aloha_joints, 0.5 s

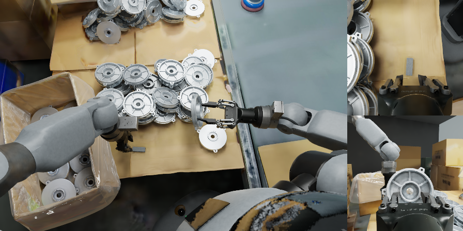R joints 53 -29 -132 117 50 29 -31, 327 -207 239, 66 75 -2, 75 -66 0, 49. L joints 142 74 -71 -91 -45 15 43, 419 37 66, -9 -12 -99, -82 57 1, 36. Camera 116 54 983, 31 -22 -92, -58 -82 0
[2.484, 1.287, -1.242, -1.590, -0.784, 0.255, 0.751, 0.36, 0.925, -0.511, -2.306, 2.050, 0.867, 0.512, -0.545, 0.48]

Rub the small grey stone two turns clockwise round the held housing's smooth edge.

[2.517, 1.271, -1.274, -1.581, -0.745, 0.273, 0.767, 0.36, 0.961, -0.566, -2.298, 2.045, 0.861, 0.476, -0.596, 0.05]
